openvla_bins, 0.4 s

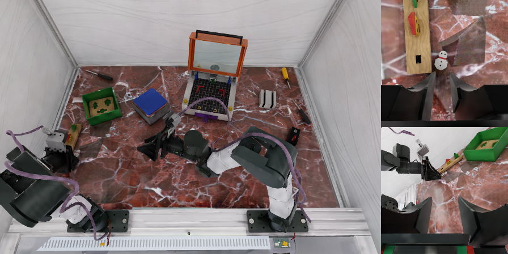R -160 58 799, -93 -32 16, 30 -44 85, 50. L -462 124 894, 11 -32 94, 99 12 -7, 24. Camera 857, 1 -51 -86

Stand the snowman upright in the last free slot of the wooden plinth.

128 128 128 128 128 128 143 127 128 128 128 127 127 68
